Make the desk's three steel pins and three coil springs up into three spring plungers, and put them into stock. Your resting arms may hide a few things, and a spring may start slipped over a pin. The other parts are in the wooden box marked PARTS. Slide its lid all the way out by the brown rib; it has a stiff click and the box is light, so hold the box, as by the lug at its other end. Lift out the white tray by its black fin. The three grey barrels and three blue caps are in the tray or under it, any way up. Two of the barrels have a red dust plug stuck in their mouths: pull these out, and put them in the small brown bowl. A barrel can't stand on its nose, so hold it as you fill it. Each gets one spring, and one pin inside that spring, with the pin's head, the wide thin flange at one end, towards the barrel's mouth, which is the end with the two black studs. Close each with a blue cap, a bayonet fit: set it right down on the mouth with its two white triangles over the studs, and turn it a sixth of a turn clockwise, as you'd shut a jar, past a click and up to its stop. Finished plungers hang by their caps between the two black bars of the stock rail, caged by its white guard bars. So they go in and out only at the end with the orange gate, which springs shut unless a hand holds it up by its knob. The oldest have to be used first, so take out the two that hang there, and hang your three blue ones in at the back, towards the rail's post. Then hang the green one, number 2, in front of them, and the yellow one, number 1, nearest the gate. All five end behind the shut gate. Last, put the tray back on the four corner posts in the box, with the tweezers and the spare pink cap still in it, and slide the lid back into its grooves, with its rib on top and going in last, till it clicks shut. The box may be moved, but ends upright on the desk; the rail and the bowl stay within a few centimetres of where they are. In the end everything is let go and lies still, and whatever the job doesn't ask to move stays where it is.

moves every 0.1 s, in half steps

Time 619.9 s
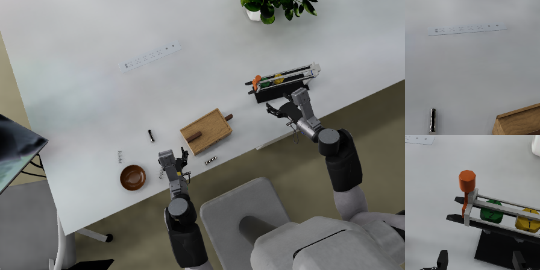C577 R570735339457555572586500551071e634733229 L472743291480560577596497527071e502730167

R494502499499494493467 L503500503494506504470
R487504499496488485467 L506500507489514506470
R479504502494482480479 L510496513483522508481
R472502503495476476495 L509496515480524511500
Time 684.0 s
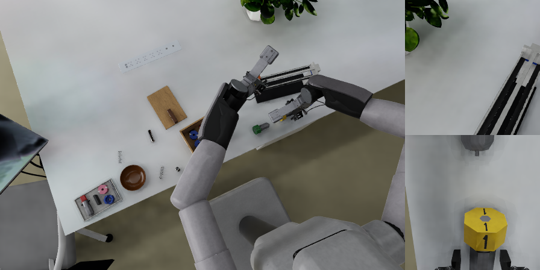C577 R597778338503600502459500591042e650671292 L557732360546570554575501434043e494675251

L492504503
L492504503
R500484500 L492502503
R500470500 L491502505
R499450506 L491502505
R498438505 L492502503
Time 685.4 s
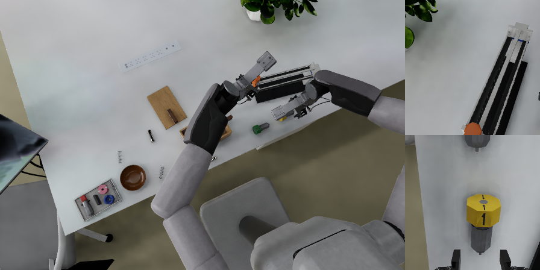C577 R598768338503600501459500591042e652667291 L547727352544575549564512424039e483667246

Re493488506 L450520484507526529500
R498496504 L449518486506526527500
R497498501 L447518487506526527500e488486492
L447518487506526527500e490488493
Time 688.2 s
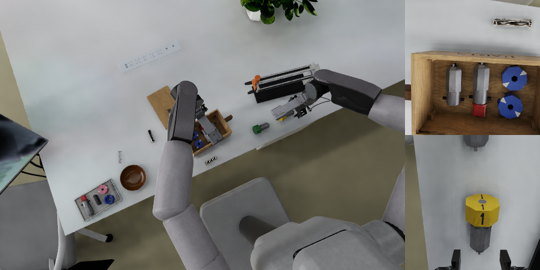C577 R598768338503600502459500591042e651663292 L496752327510599507418512444039e484662247

Re495490502 L485508495499510502500
Re494490504 L488508497499510502500
R502498501 L490504498499506502500
R502498501 L496502500
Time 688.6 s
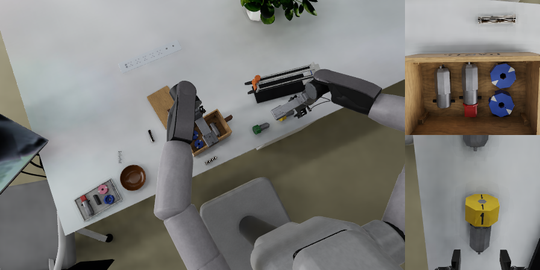C577 R598768338503600502459500591042e650662293 L494753326509599505415511449039e485663248

hold
hold
hold
L509520489
L521536477
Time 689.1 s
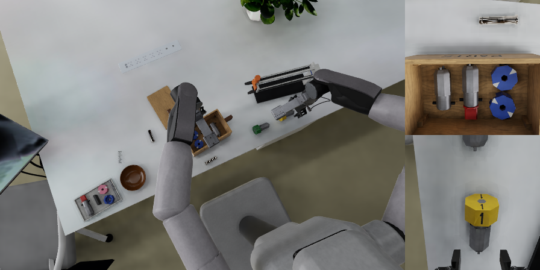C577 R598768338503600502459499591042e650662293 L496755325509599506415511449039e483664247

L529548465
L531554461
L530550463
L525544469
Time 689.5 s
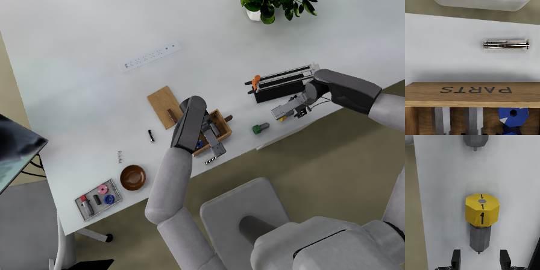C577 R598768338503600502459500591042e650662293 L502765318509599506415511449039e480665245

L518538480500502500500
L514534482
L511528485e493520492
L506524492e495522496
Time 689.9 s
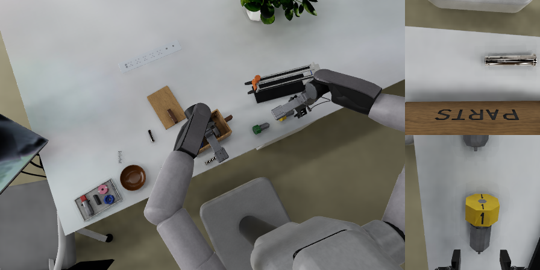C577 R598768338503600502459500591042e650662293 L504772315509599505414510450039e479668244

L506520496
L504516502
L503510503
L501512503
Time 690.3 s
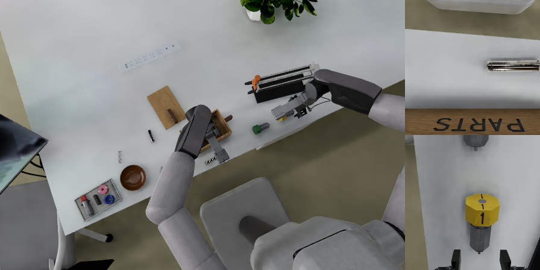C577 R598768338503600502459500591042e650662293 L505775315509599505414510450039e480671244

L501514503
L502516501
L500512500
L499506502501500498473
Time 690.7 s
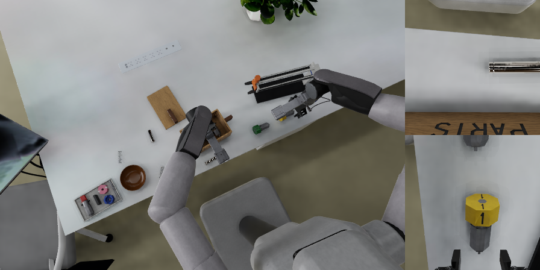C577 R598768338503600502459500591042e650662293 L505777315509599505414510450039e480672244

L499500502501500498473
L499500502500500500483
L499500502500500500487
L499500502500500500487
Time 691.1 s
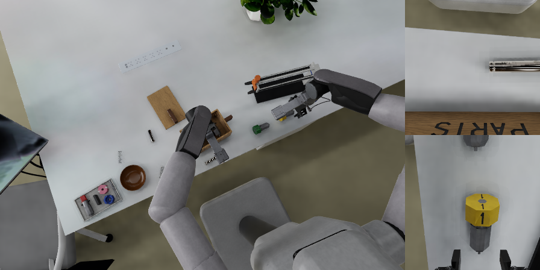C577 R598768338503600502459500591042e651662293 L505777315510599505414511450026e480672244

L500500500500500500487
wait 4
R485496493499502508500 L497476501
R473490488496504518500 L497454501
R463486484495504526500 L498432505
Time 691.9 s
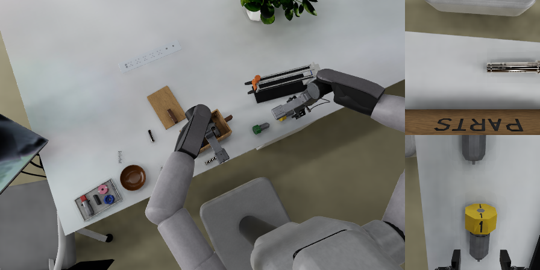C577 R594766336494600500460498592042e653663291 L505772314510599504414510450026e479669244

R461486480496506529500 L499424506
R468488483497506523500 L499436506
R465486480494504528500 L501438507508506497490
R453482477493504536500 L504432502511512494490
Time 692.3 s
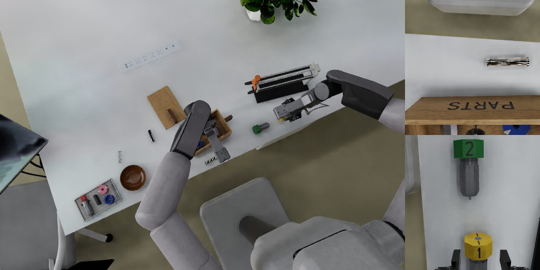C577 R586763333476597497463494593042e658664288 L506761314510599506413512451026e475662242

R452482474491506535500 L506446501520520489490
R451482474491506535500 L511468500525524487490
R450482475491506535500 L511484490524524486490
R454482475491506535500 L514482493525526487490e455512454
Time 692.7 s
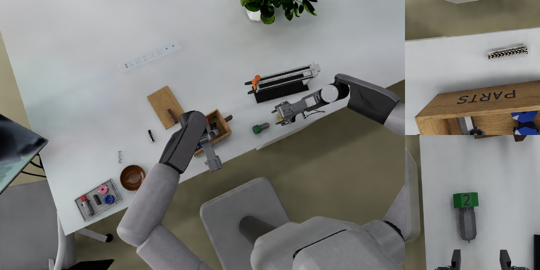C577 R574758327447585492470490595042e663667285 L507753314521595521408527473026e465659233

R452482474491506535500 L512480492525526489490e458514453
R453484472489506534500 L517484490525524487490
R453484472488504536500e507528490 L515486491526522490490
R452484474488504536500e503532493 L513486490526522490490
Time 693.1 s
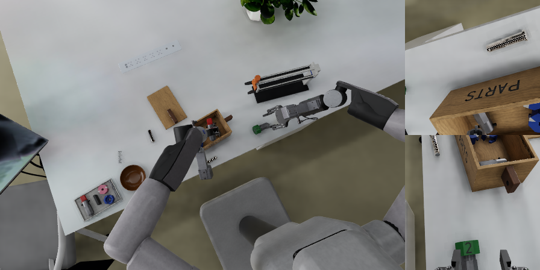C577 R563753322426566488476490596042e664670283 L510750313533588535407536496026e458661224

R454488475487506534500 L515484491528522491490
R455488473487506534500 L513486490529522493490
R451486474489504534500 L513486490529522493490
R451488474487502534500 L513486490529520493490
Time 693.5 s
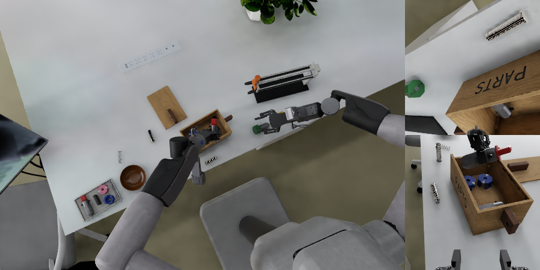C577 R553749316411543486481492598042e663676283 L513746312543577547410538521026e453663216

R451486474486502536500 L511488490530518496490
R451486474486502536500 L512488488530518496490
R451488472487502534500 L512488488532518497490
R449488471487500534500 L511490490531518499490
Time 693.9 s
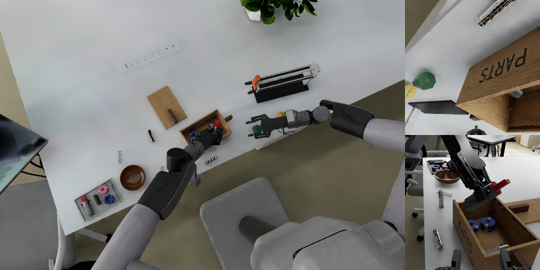C577 R544744312403520485484496599042e658683284 L515743312551565557414533539026e451665209

R451488474487500534500 L512492488529516498490
R456490476489500530500e465558495 L509490489527512499490
R469496482491500520500e475546491 L507496490518508499490
R485502493494502508500 L510492491524510500490
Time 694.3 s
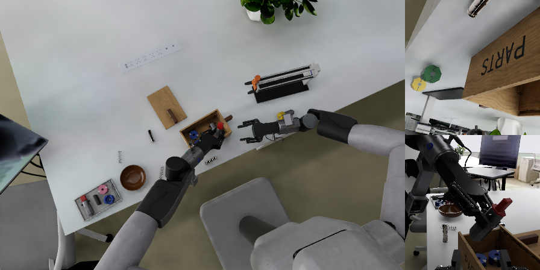C577 R536741307401498484484500599042e651693284 L517741310557553563419524553026e449667205

R496502500 L512488492532512501490
L512492488532512501490
L512490488533510499490
L507498490518506499490
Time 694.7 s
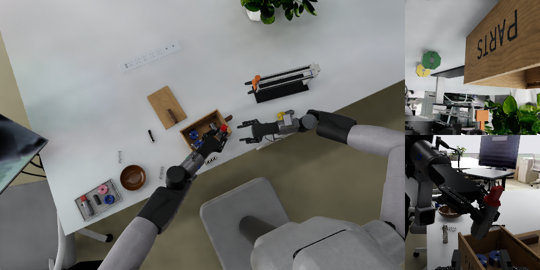C577 R535742307401497484484500599042e651693284 L520738309562535570424507564026e449670202

L504500491515504500490
L506490496525504502490
L502496495521504503490
L505498494521504503490e502522490
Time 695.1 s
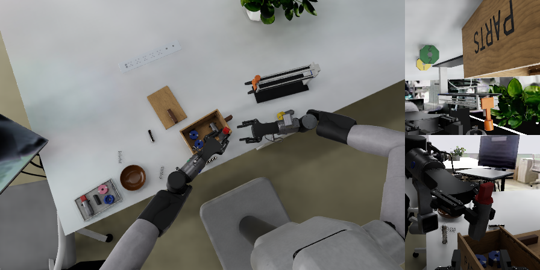C577 R535742307401497484484500599042e651693284 L522736308564525572426495567026e449673201

L504494495525504502490e502526490
L504494495522502499490
L499498497511500500490
hold
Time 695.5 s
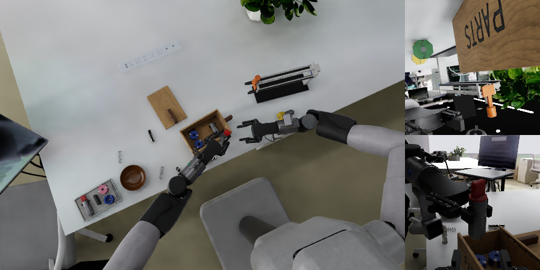C577 R535742307401497484484500599042e651694284 L523735307565517574427487567026e449676200

hold
hold
R478500495
R456498491
R449494486
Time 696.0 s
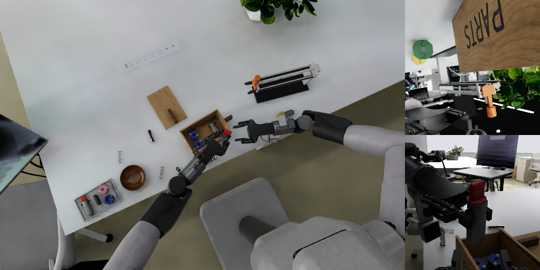C577 R531742307401498485485501599042e649694285 L523735307565517574427487567026e449676200

R456494487
R464496488
R472496490
R478498495
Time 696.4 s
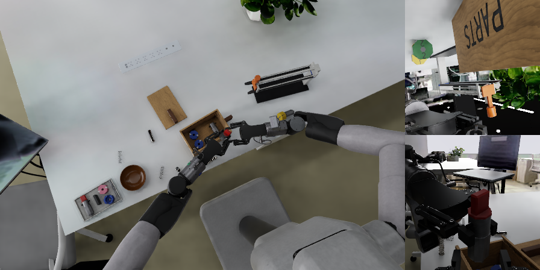C577 R523741305401497485485501599042e645696286 L523735307565517574427487567026e449676200

R483500494
R485500495
R491500496
R490500498
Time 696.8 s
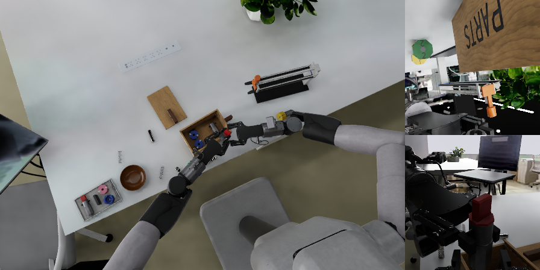C577 R520741305401497485485501599042e643697287 L523735307565517574427487567026e449676200

R488500497
R485500495
R491500496e495510496
R496500498502498501469
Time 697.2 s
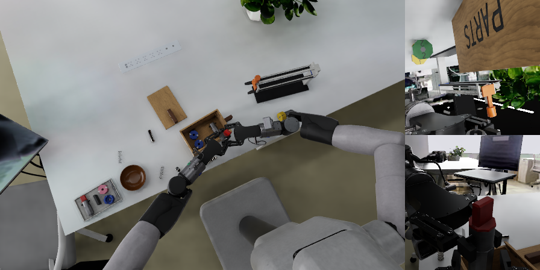C577 R518741304401497484484500599042e642697287 L523735307565517574427487567026e449676200

R500500500499500502469
R501500498500500500480
R500500500500500500488
R500498500500500500488
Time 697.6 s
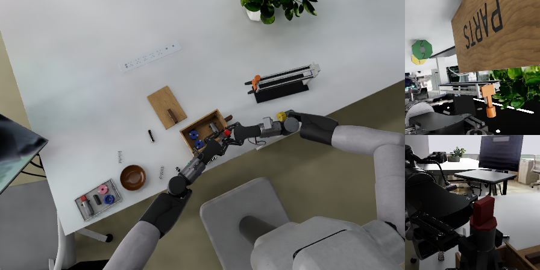C577 R518741304401497484484500599025e642698286 L522735307565517574427487567026e449676200

R502500501500500500488
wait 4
L500500500500500500533
L500500500500500500533
L500500500500500500525
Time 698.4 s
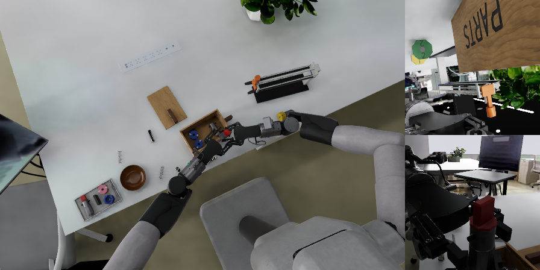C577 R518741304401497484484501599025e642698286 L522735307565517574427487567054e449676200

L500500500500500500507
hold
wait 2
L504486502
L505472502
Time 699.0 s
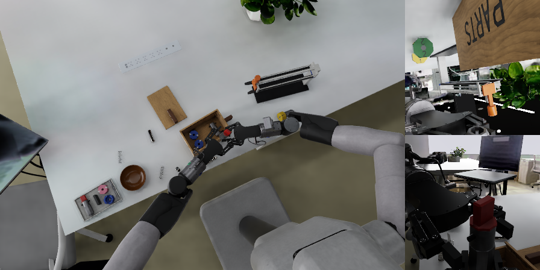C577 R518741304401497484484501599025e642698286 L523733307565517574427487568058e449675200

L507454503
L510446502
L505464502502500501460
L499486502500500500460
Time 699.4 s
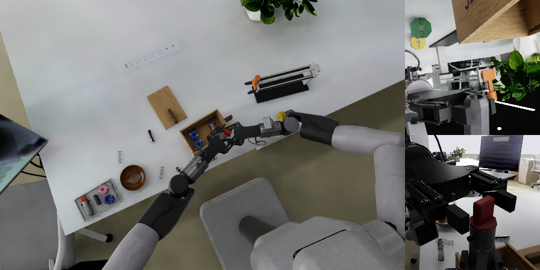C577 R518741304401497484484501599025e642698286 L525725307566516574428486568046e448672198

L497500501500498500460
L500502500500498500474
L500502500500500500481
L498502499498500499482
